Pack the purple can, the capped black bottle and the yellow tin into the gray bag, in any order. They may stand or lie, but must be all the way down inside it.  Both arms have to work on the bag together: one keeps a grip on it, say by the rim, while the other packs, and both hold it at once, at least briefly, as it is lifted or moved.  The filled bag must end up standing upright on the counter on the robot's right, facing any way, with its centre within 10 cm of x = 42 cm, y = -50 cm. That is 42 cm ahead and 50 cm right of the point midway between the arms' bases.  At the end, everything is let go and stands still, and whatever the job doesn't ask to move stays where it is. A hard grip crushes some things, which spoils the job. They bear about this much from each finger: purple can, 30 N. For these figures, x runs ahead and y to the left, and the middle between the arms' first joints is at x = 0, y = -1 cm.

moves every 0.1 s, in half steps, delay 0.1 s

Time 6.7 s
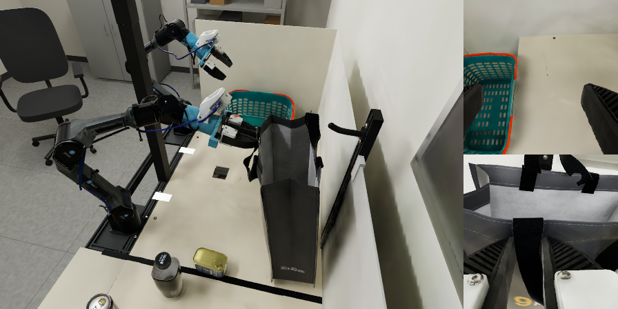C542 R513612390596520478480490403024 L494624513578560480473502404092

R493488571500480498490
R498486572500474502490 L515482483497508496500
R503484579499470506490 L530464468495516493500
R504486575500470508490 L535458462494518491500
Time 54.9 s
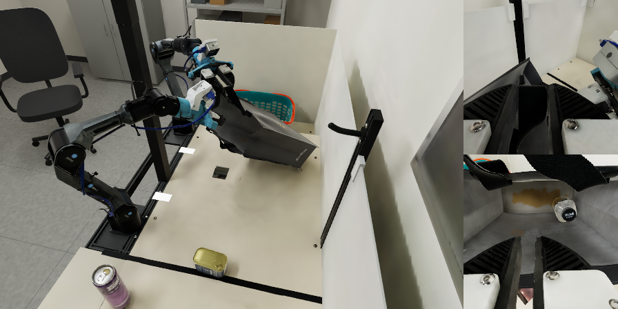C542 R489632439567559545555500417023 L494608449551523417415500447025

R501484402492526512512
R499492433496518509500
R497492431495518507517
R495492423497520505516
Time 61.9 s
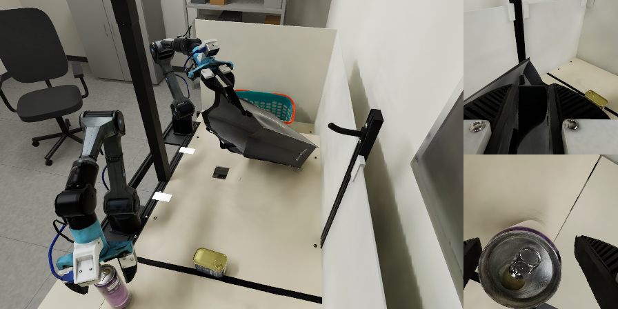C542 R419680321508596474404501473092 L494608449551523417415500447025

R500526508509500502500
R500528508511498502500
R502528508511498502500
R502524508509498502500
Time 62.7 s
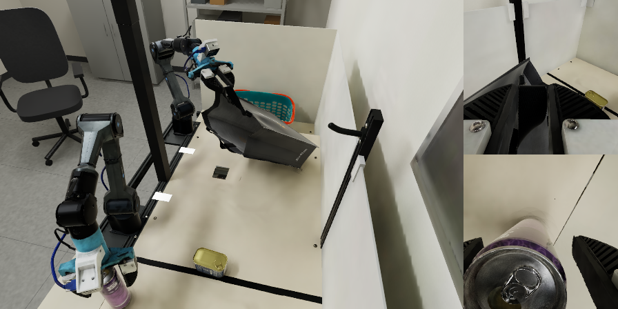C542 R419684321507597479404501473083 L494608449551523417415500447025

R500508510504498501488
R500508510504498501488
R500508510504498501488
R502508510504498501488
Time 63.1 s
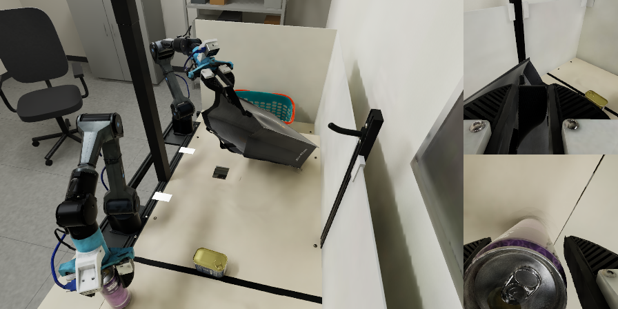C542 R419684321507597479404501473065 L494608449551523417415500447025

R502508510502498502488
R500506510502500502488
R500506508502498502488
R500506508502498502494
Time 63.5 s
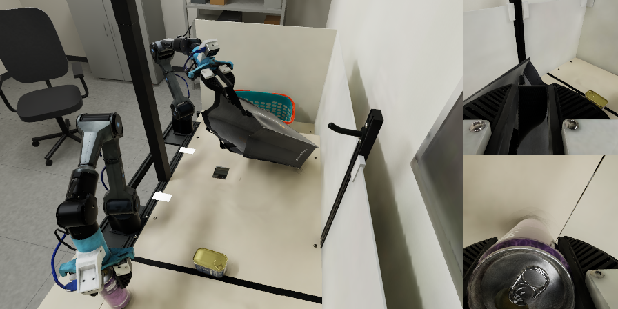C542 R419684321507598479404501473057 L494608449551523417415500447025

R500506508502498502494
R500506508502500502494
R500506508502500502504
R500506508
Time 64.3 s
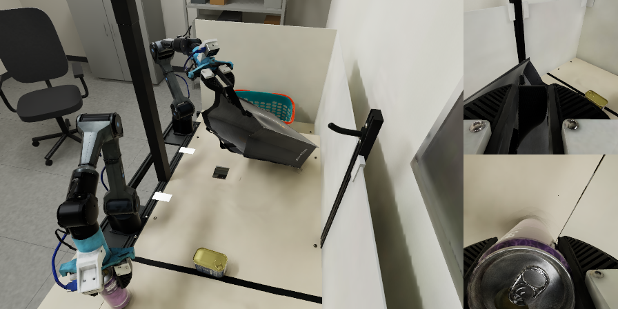C542 R419684321506598479404500473057 L494608449551523417415500447025

R498506509
R500506508
R499506506
R518480507496492499500
R536452507489484498500
R567430509483474495500
R587414507476466492500
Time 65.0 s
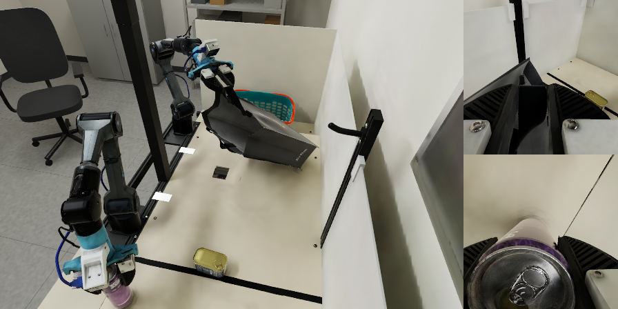C542 R424680323509597476406500466057 L494608449551523417415500447025

R600412511476460490500
R603414518476458490500
R606418530477458488500
R603420537479458488500
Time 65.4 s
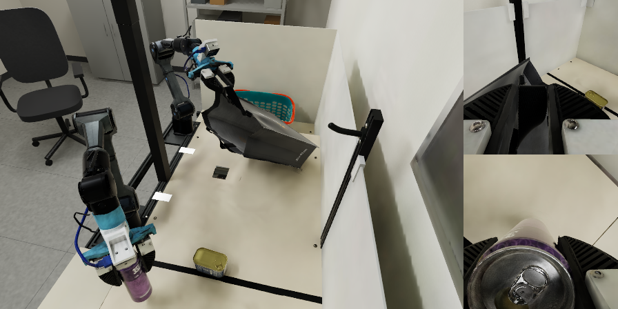C542 R441668325520592467417498444057 L494608449551523417415500447025

R590426542481462487500
R576434542486468489500
R565440540487472488500
R559442543487472488500
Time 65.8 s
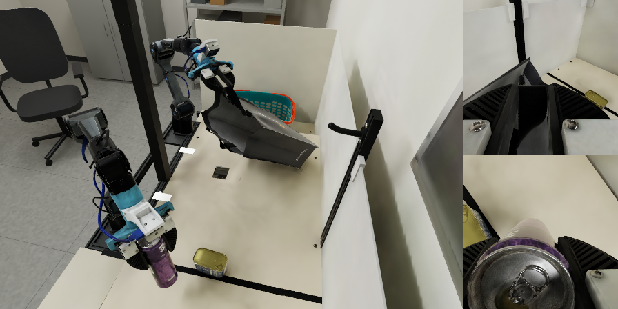C542 R456660332532588466430498428057 L494608449551523417415500447025

R558442548487470488500
R557442550487472486500
R554442555489472486500
R550442557489472486500
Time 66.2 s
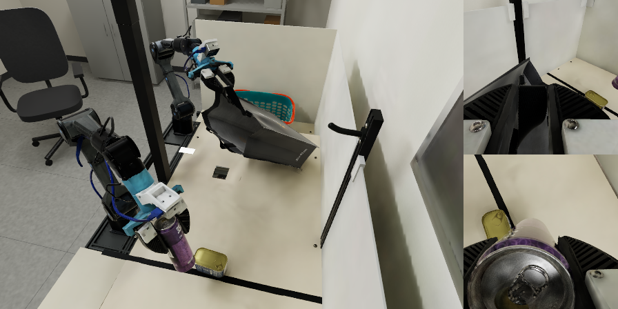C542 R465653341543584468443498418057 L494608449551523417415500447025

R548440558491472485500
R544440561491472483500
R541440565493470483500
R538442568493470485500
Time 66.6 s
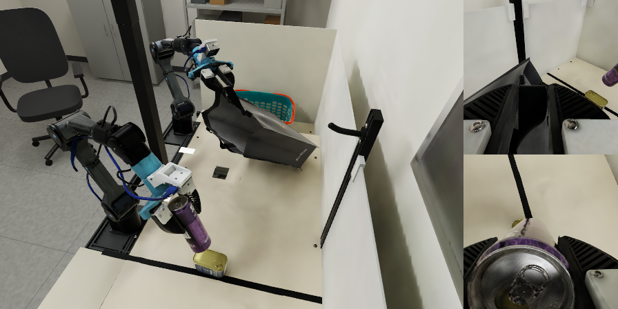C542 R473647351553580473458498409057 L494608449551523417415500447025

R534440571493470483500
R531442575495470483500
R526444572495472483500
R522442573497472482500
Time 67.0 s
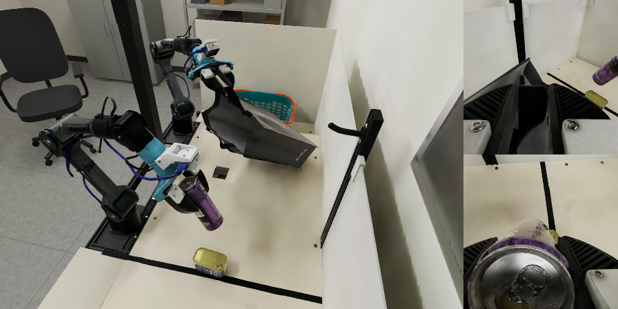C542 R479641363562576482474498403057 L494608449551523417415500447025

R519440576497470482500
R517440576497470482500
R511440577499470482500
R508442580499470482500
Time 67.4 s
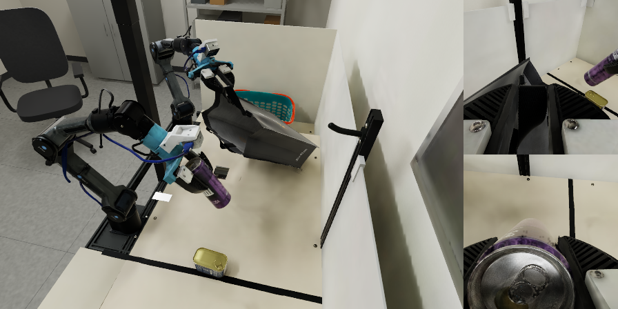C542 R482634376569572493491498400057 L494608449551523417415500447025

R503442577500472482500
R499442580500472482500
R495442578502470481500
R493442577502472481500
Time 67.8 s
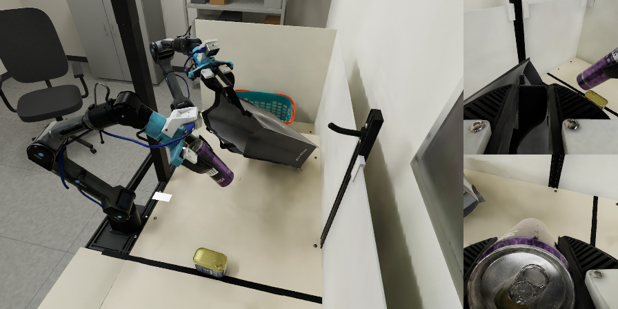C542 R482629390573568505509499400057 L494608449551523417415500447025

R489442578504470481500
R486440582504468481500
R484442576506470480500
R478444578506470480500
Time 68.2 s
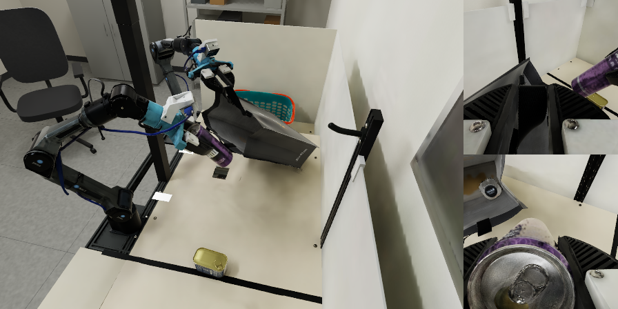C542 R480624403575564519526499403057 L494608449551523417415500447025

R475444578507470482500
R474446574509470484500
R471450573509470484500
R468456578509468486500
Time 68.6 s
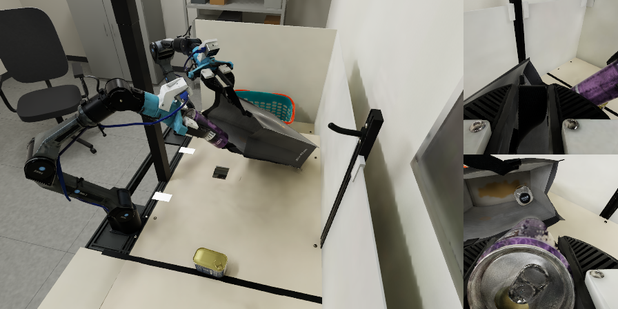C542 R476620416573559533542499409057 L494608449551523417415500447025

R466458578510468488500
R476478576506472491500
R484498576505474495500
R493514577502476500500
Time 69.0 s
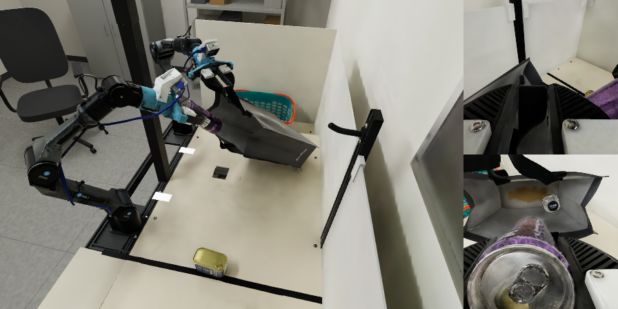C542 R470618429568556548557500418057 L494608449551523417415500447025

R515534564502484500500
R533548555502492498500
R537546544504496497500
R543544543505498495500
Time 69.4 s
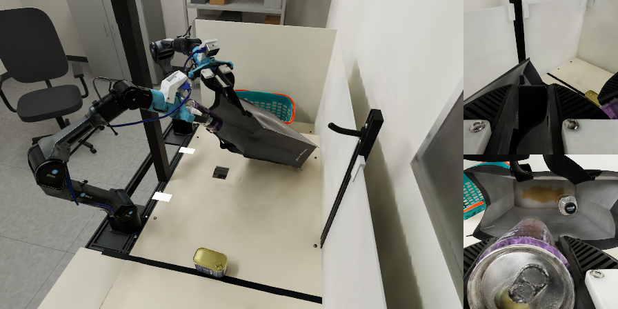C542 R474627437564557551562500422057 L494609449551524417415499447025

R545544542507498493500
R542538539507498493500 L500496500
R542538537507498493500 L500496500
R539532535507498493500
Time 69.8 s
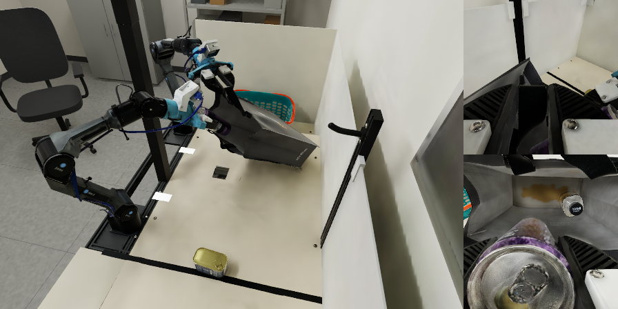C542 R481636443565555552563500422057 L494609449551524417415499447025

R537528532507500495500 L500496500
R531522522505500495500 L500496500
R526518517 L500496502
R523514514 L502496502
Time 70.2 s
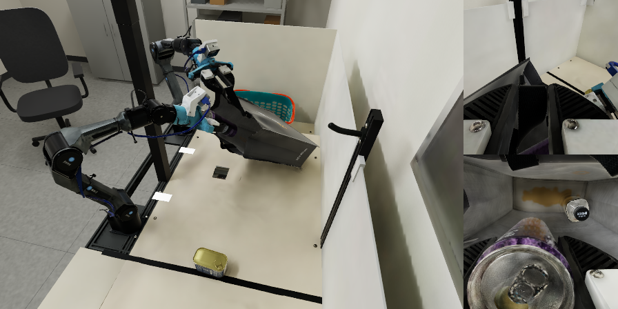C542 R485641448566553554563500422057 L494609449551524417415499447025

R521512514 L500496502
R518510511 L500496500
R516508509504500497500 L500496500
R514506508 L500496500
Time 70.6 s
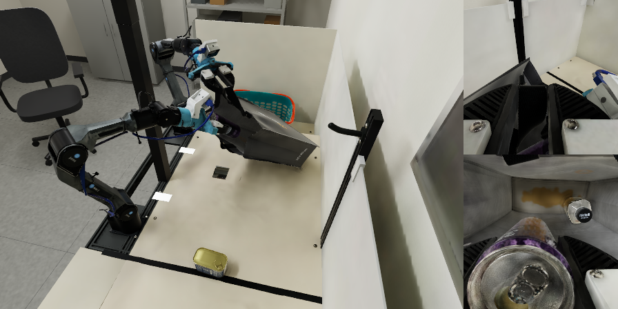C542 R488644450566552554563500423057 L494609449551524417415499447025

R514506509 L500496500
R514506508 L500496502
R511502506 L502496502
R509498502 L500496500
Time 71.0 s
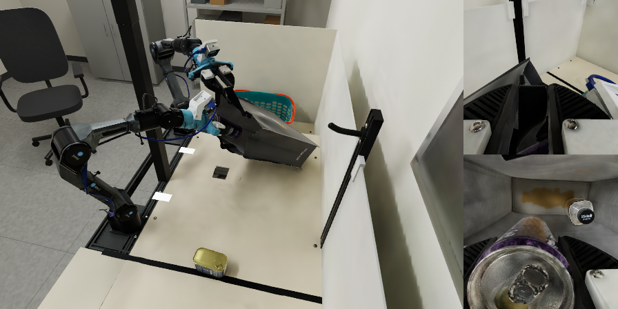C542 R489646451566552554563500423057 L494609449551524417415499447025

R506496501 L500496500
R504496499 L500496500
R504496499 L500496502
R504496499 L500496502
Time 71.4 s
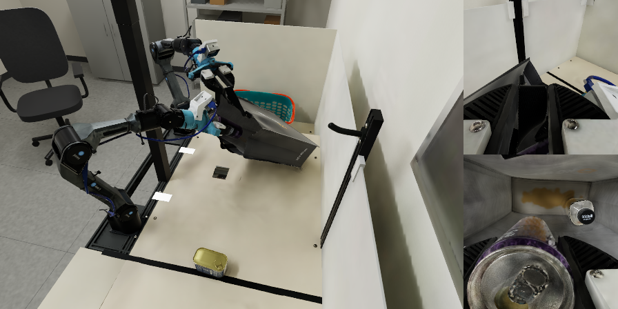C542 R490646451566551554563500423057 L494609449551524417415499447025

R504496499 L500496500
R504494499 L500496500
R504496499 L500496500
R504496499 L500496500
R504496499 L500496500
R504494499 L502496502
R504494499 L502496502
R504496499 L500496500
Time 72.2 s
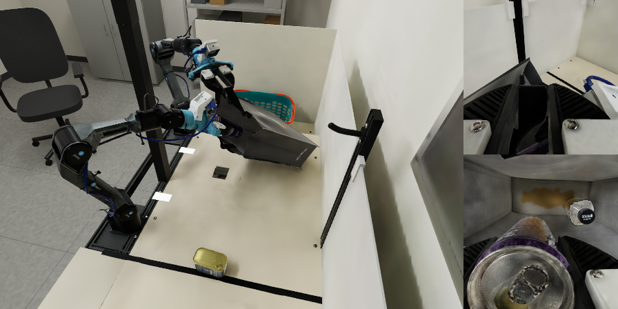C542 R490646451566552554563500423057 L494609449551524417415499447025

R504496499 L500496500
R504496499 L500496500
R502494502 L500496500
R502494502 L500496502
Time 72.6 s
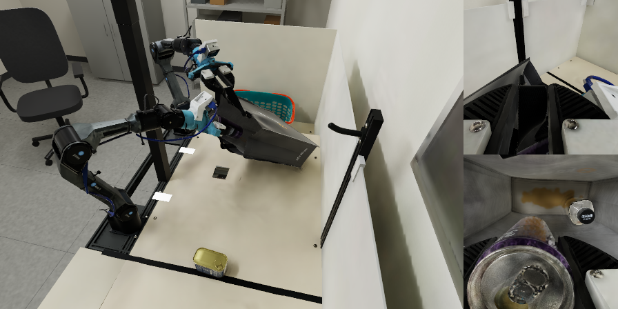C542 R490646451566552554563500423057 L494609449551524417415499447025

R502494502 L500496502
R502494502 L500496502
R502494502
R502494502
R502494502
R502494502
R502494502 L500496500
R502496502502500498521
R502496500502500498521
R502494500502500498513
hold
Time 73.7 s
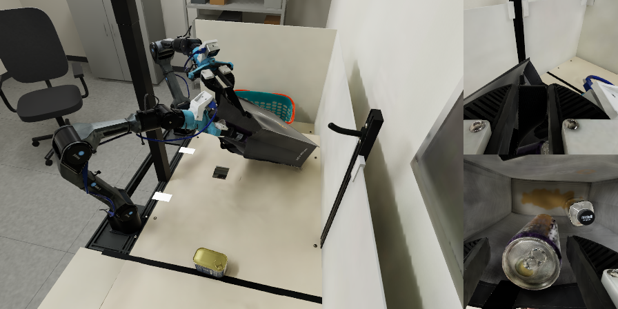C542 R490646451567551555563500423076 L494609449551524417415499447025

hold
hold
hold
R487474488497502505500
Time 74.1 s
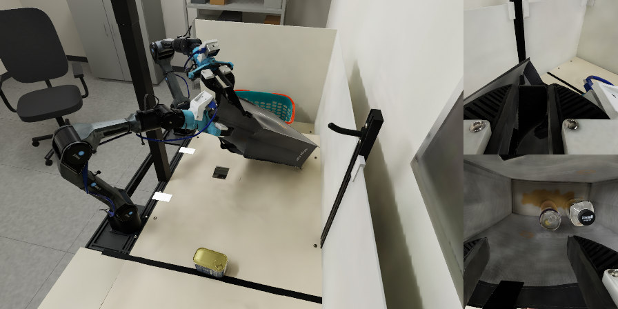C542 R490646451567551555563500423076 L494609449551524418415499447025

R475450474494502509500
R470444471492502512500
R473438454490506512505
R478440439488510513505
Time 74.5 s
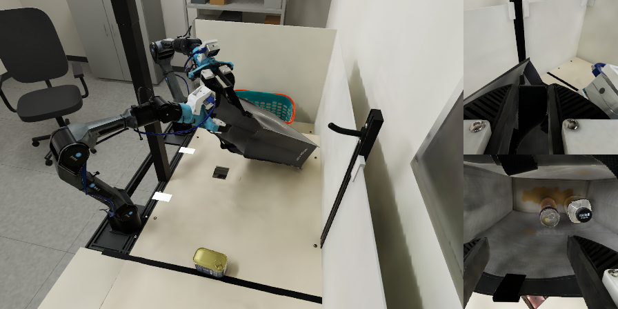C542 R487639448564556552563501422078 L494609449551524418415499447025

R481440426487514515500
R485458444490510510500
R494478436492514510506
R501494422490520512506
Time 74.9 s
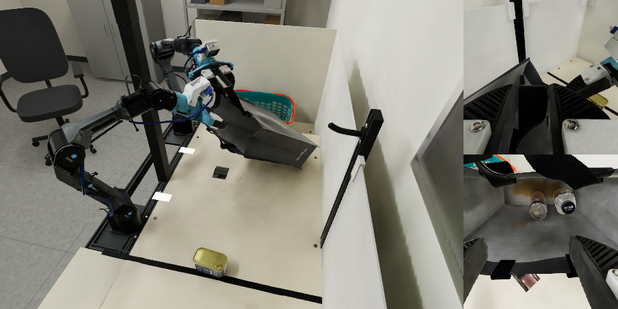C542 R486632439563563545558501418083 L494609449551524418415499447025

R506498407489526514500
R501496431492518510500
R501506433494518509500
R504516426492520512500
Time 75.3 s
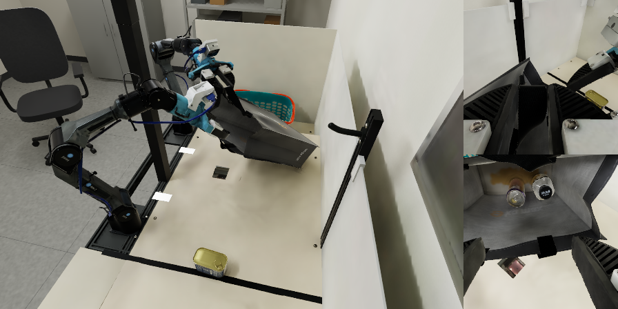C542 R488633427563569534547500412086 L494609449551524417415499447025

R504522416491524514500
R498518435492518512500
R496524438494516511506
R497532431494518513506
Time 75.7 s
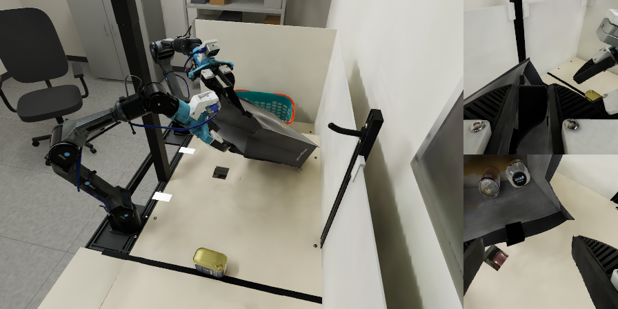C542 R490636416563574524537499407088 L494609449551524417415499447025

R495540422493522516500
R491532443494516513500
R489536445495516515500 L491508494
R488542437495518515500 L481516487
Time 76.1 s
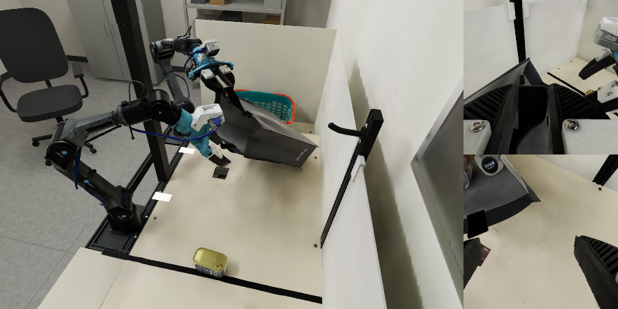C542 R491641405560578515526499404091 L494609449552523418415499447025

R486550427494520520500 L472524483
R487540445495514515500 L477522486
R484542448497514517500 L477524488500502500490
R483550442498518519500 L477526488
